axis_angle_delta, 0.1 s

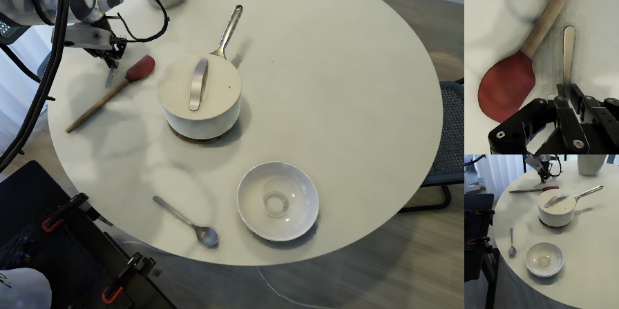R 527 351 25, 0 0 -100, -57 82 0, 9. Camera 273 -321 671, 35 30 -89, 65 -76 0

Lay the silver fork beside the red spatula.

position: 0.5 0.5 -1.0; rotation: 0.12 0.03 -0.99 1.0; gripper: 0.0
